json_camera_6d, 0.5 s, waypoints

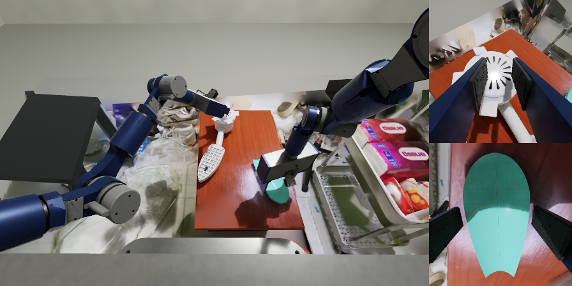R 203 137 679, -1 63 78, -95 24 -20, 86. L 33 -128 779, 61 6 79, 70 44 -57, 29. Base. Camera 640, 1 -63 -77
{"right": {"position": [0.203, 0.137, 0.679], "rotation": [0.313, 0.739, -0.597, -0.950, 0.239, -0.203], "gripper": 0.086}, "left": {"position": [0.033, -0.128, 0.779], "rotation": [0.379, -0.897, -0.227, 0.699, 0.438, -0.565], "gripper": 0.029}, "base": [0.000, 0.000, 0.000]}

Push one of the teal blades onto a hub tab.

{"right": {"position": [0.203, 0.137, 0.679], "rotation": [0.311, 0.738, -0.599, -0.950, 0.236, -0.202], "gripper": 0.070}, "left": {"position": [0.033, -0.129, 0.778], "rotation": [0.381, -0.896, -0.227, 0.698, 0.440, -0.565], "gripper": 0.029}, "base": [-0.001, 0.000, 0.000]}
